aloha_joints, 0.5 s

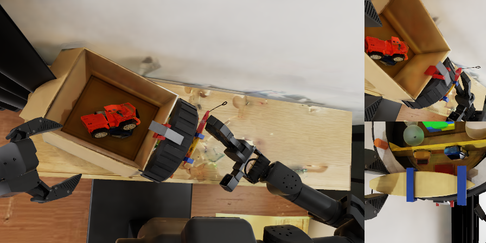R joints -11 -89 47 -144 31 6 -25, 360 -64 274, 58 81 10, -4 -10 99, 34. L joints -74 123 -31 -133 77 51 -73, 249 302 394, 28 -57 -77, -90 -44 0, 108. Camera 277 230 1019, 9 -27 -96, 8 -96 28
[-1.296, 2.149, -0.542, -2.317, 1.346, 0.885, -1.280, 1.00, -0.198, -1.548, 0.824, -2.516, 0.533, 0.099, -0.429, 0.32]

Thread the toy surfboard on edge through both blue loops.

[-1.296, 2.149, -0.542, -2.317, 1.346, 0.885, -1.280, 1.00, -0.182, -1.557, 0.839, -2.554, 0.554, 0.137, -0.432, 0.00]
